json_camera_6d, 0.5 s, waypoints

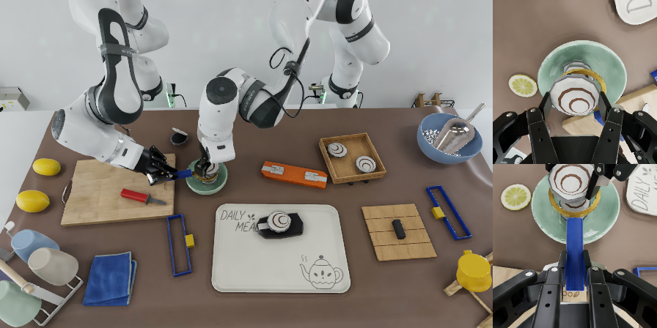R -224 30 961, 60 35 72, 23 79 -57, 20. L -119 5 977, -19 48 85, -45 73 -52, 63. Camera 891, 1 -58 -81
{"right": {"position": [-0.224, 0.030, 0.961], "rotation": [0.768, -0.507, -0.390, 0.233, 0.789, -0.568], "gripper": 0.020}, "left": {"position": [-0.119, 0.005, 0.977], "rotation": [0.873, 0.482, -0.077, -0.449, 0.730, -0.516], "gripper": 0.063}}

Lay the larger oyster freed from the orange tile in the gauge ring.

{"right": {"position": [-0.224, 0.030, 0.961], "rotation": [0.769, -0.507, -0.389, 0.234, 0.789, -0.568], "gripper": 0.000}, "left": {"position": [-0.126, 0.010, 0.978], "rotation": [0.878, 0.472, -0.078, -0.438, 0.730, -0.525], "gripper": 0.023}}
